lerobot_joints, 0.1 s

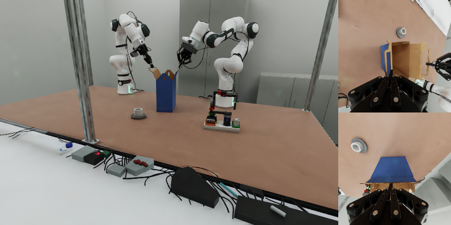R joints 34 -4 18 -122 36 132 105, 300 2 337, -15 48 -86, -96 -29 0, 0. L joints -33 -51 -14 -159 -32 130 -44, 240 210 341, 14 -45 -88, 26 -84 47, 0. Camera 1665 804 487, -85 -41 -32, -43 90 0
{"right_j1.pos": 34.2, "right_j2.pos": -4.4, "right_j3.pos": 17.8, "right_j4.pos": -121.7, "right_j5.pos": 36.1, "right_j6.pos": 131.5, "right_j7.pos": 105.1, "right_grip.pos": 1, "left_j1.pos": -32.8, "left_j2.pos": -50.8, "left_j3.pos": -14.4, "left_j4.pos": -159.3, "left_j5.pos": -31.9, "left_j6.pos": 130.1, "left_j7.pos": -44.0, "left_grip.pos": 0}

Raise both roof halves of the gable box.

{"right_j1.pos": 34.0, "right_j2.pos": -4.4, "right_j3.pos": 18.0, "right_j4.pos": -121.7, "right_j5.pos": 36.1, "right_j6.pos": 131.5, "right_j7.pos": 105.1, "right_grip.pos": 0, "left_j1.pos": -32.4, "left_j2.pos": -51.0, "left_j3.pos": -14.7, "left_j4.pos": -159.2, "left_j5.pos": -31.8, "left_j6.pos": 129.8, "left_j7.pos": -44.0, "left_grip.pos": 0}
